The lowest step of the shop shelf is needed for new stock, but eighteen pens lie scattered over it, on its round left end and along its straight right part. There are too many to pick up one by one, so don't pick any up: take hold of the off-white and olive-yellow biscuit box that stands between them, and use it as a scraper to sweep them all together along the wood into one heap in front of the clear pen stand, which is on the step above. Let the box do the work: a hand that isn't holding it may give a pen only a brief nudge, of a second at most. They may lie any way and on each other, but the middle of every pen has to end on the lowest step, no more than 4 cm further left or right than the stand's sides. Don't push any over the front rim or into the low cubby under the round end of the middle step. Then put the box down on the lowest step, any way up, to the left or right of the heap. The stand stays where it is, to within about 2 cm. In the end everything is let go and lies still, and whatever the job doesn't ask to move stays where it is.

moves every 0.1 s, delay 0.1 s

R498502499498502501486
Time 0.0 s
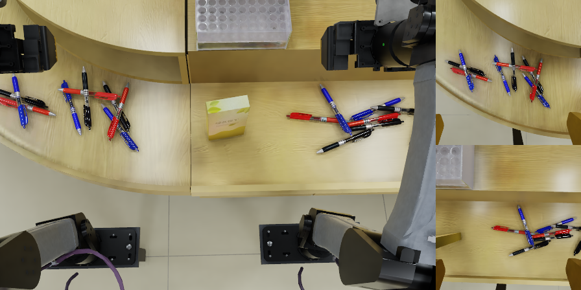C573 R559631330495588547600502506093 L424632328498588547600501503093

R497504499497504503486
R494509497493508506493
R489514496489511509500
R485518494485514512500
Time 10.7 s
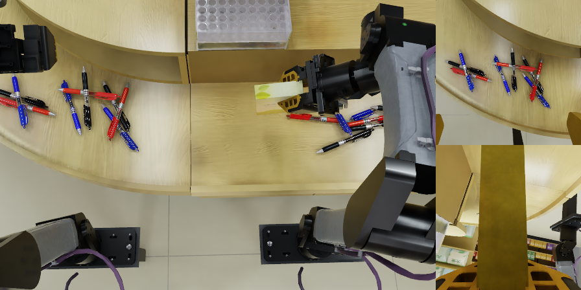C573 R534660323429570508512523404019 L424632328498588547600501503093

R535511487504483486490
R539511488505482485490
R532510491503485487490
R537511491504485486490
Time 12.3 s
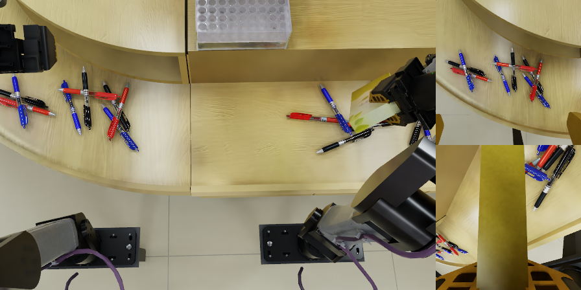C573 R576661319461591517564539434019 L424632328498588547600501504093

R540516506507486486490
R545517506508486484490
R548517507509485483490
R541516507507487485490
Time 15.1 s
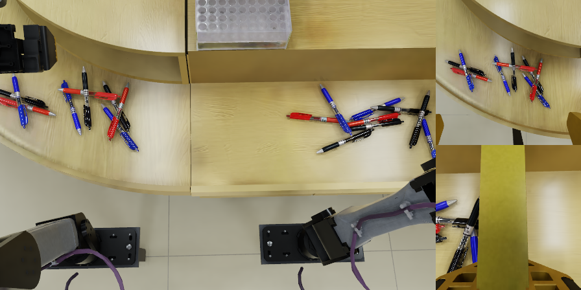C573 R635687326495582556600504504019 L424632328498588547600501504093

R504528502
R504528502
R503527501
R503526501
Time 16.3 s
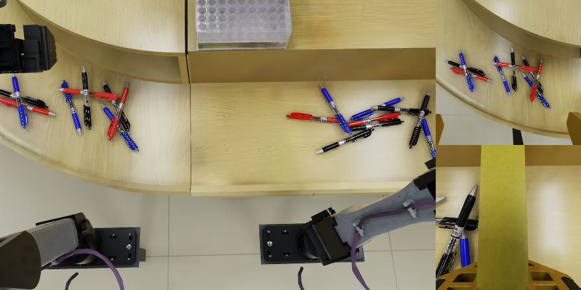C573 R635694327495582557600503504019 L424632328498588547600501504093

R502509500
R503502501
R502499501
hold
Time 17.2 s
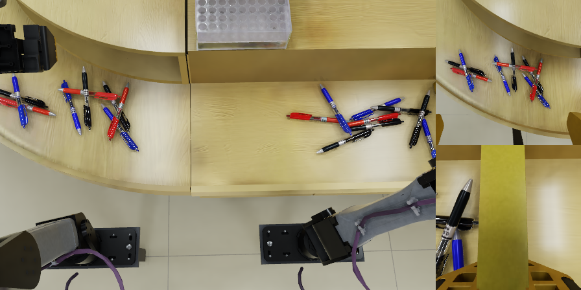C573 R636697327496582557600503504019 L424632328498588547600501504093

R475499502
R464496501
R453495501
R450496499498502501490
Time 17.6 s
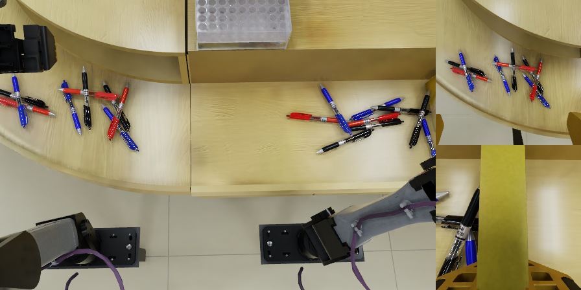C573 R627698327496581558600501506019 L424632328498588547600501504093

R454496498498503501490
R456496497498504500490
R457496497498504500490
R456496497498504500490
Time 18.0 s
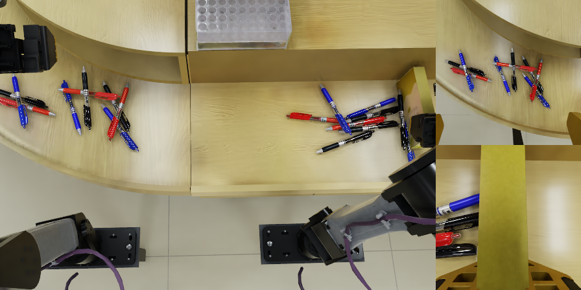C573 R611698327495582557600502507019 L424632328498588547600501504093

R457497496499504500490
R458496496499504500490
R459496496499504500490
R459496497499505500490
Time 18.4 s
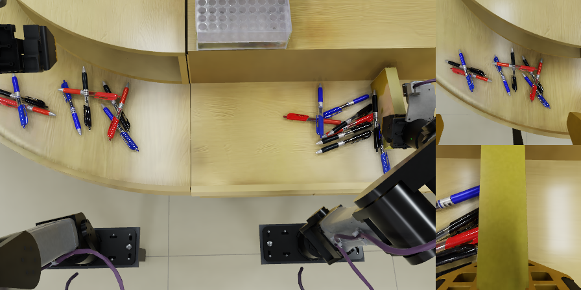C573 R596698326494582557600502508019 L424632328498588547600501504093

R459497497499505499490
R460497497499505499490
R461497497499506499490
R463497497499507499490
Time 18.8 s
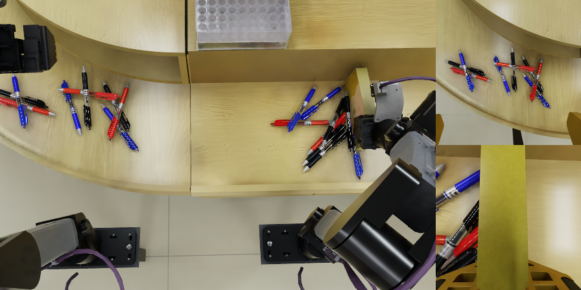C573 R580698326493582556600502509019 L424632328498588547600501504093

R463497496500507499490
R464497496500507499490
R464497497500508499490
R464497497500508499490
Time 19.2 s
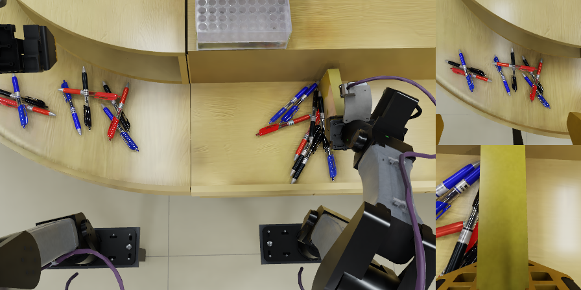C573 R565698325492583556599502511019 L424632328498588547600501504093

R467497497500509499490
R470497497501510499490
R471497497501511499490
R471497498501511499490
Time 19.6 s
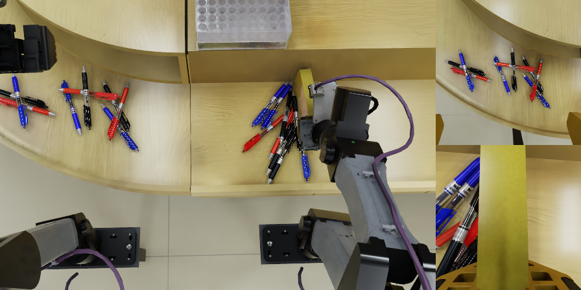C573 R553698325492583555599501512019 L424632328498588547600501504093

R475497498501511499490
R479496499501511499490
R484496500501511500490
R487496501501510500490
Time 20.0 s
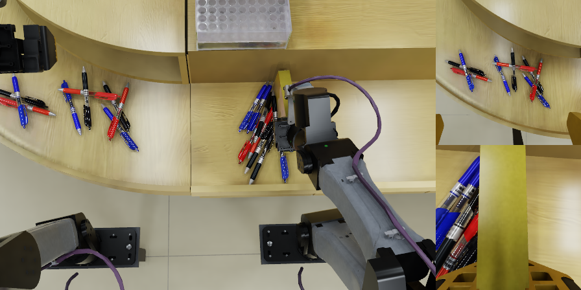C573 R542698324494583555599500511019 L424632328498588547600501504093

R493495502501508500490
R497495502501507500490
R507490500501505500490
R513485498501504499490
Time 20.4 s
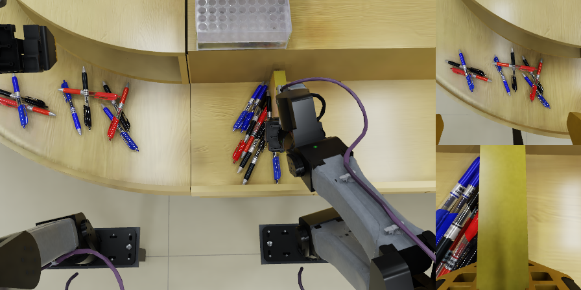C573 R538698324495583555600501507019 L424632328498588547600501504093

R523468497501503499490
R530452497502502498490
R533436497503501498490
R531430493503498498490
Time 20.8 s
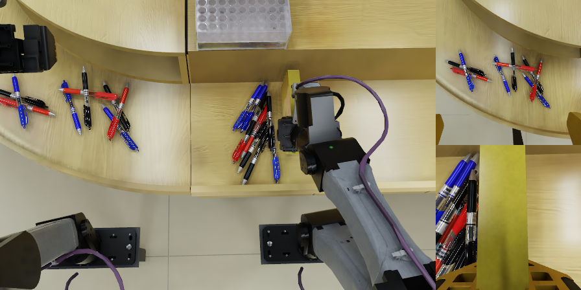C573 R547688323498583556600502501019 L424632328498588547600501504093

R531432485501497498490
R530435479499496498490
R529436476498495498490
R527436475498494498490
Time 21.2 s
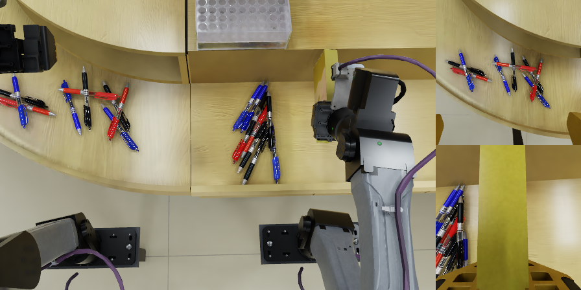C573 R559667320500582557600502497019 L424632328498588547600501504093

R519447478498493498490
R510460481498492499490
R500480486497492500490
R496489490498493500490
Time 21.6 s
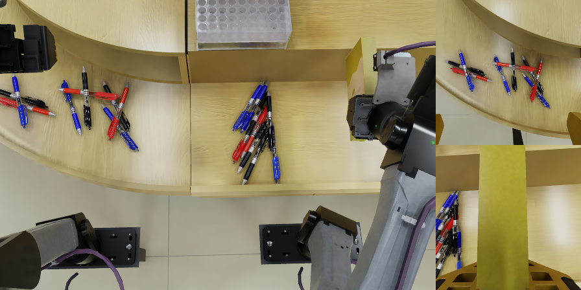C573 R566653316500582558600501499019 L424632328498588547600501504093

R496492494500496499490
R498490497501498499490
R500488499503499498490
R500488500503499498490
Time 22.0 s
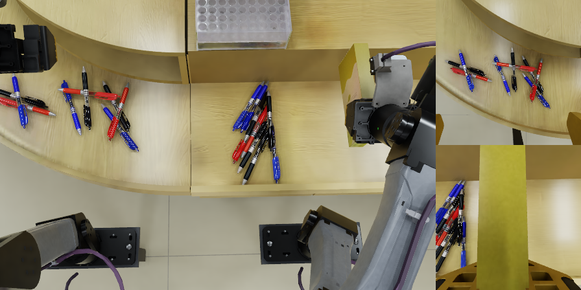C573 R565654314496584554600503503019 L424632328498588547600501504093

R501490500503500498490
R500493500
R500496499
R500497499
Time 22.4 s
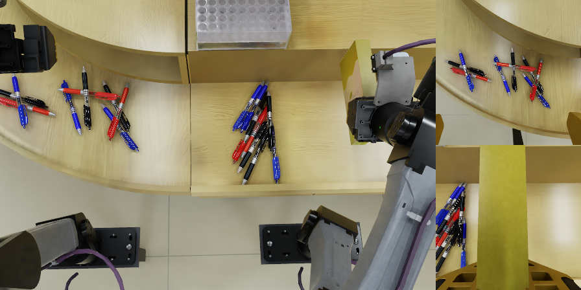C573 R565652314496583555600502504019 L424632328498588547600501504093

R501498499
R501498500
hold
hold
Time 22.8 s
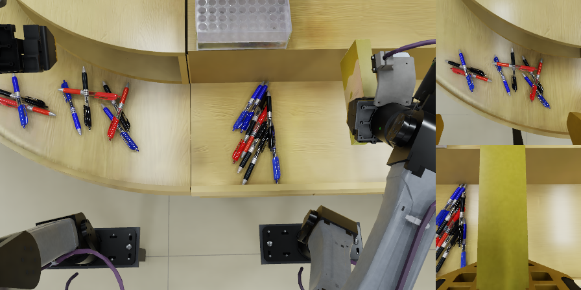C573 R565651314497583556600501504019 L424632328498588547600501504093

hold
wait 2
R494503500
R487505499
R475510498
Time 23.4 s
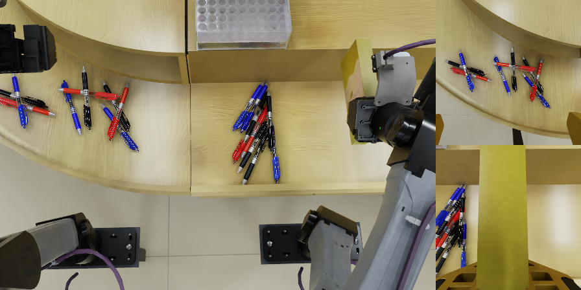C573 R563651314496582557600501505019 L424632328498588547600501504093

R467516498
R467521499499504500490
R470521502499508500490
R472519505501511499490
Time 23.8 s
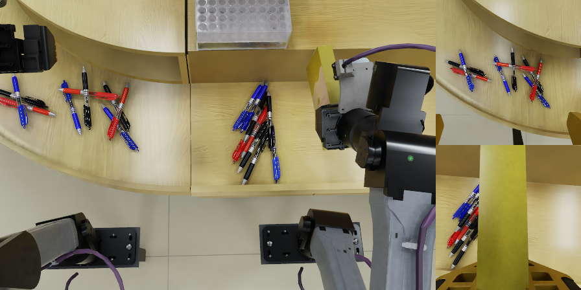C573 R548655312491584554599502514019 L424632328498588547600501504093

R473517507502512499490
R473516508503513499490
R473516509504514499490
R472517510504513499490
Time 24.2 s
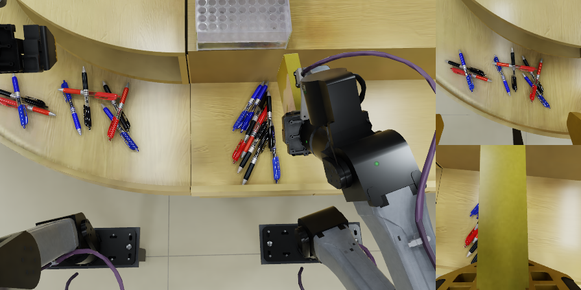C573 R535658311490584554599502514019 L424632328498588547600501504093

R471520510503512498490
R470520510503512499490
R467519509504511499490
R477515509505510499490
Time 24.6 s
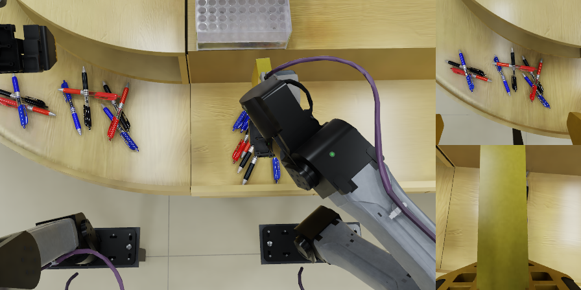C573 R523664311493585552599501512019 L424632328498588547600501504093

R476515509505509499490
R473514508506509499490
R467517507505507498490
R464516507505506499490
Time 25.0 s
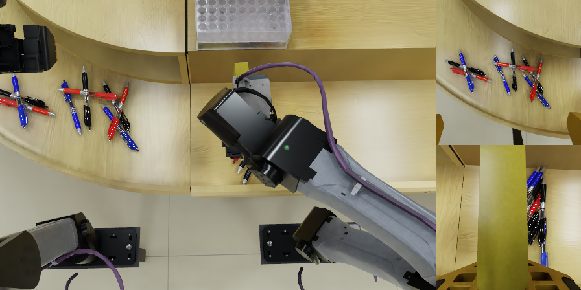C573 R515668311495585552600500509019 L424632328498588547600501504093

R462511509506507501490
R461507509507506502490
R459508509507506501490
R460510508507506501490
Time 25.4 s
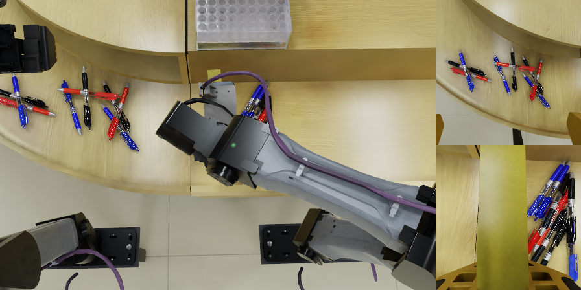C573 R502673311496586551600499508019 L424632328498588547600501504093

R461511508506506500490
R462512507506506500490
R461513507506507500490
R461514506506508499490
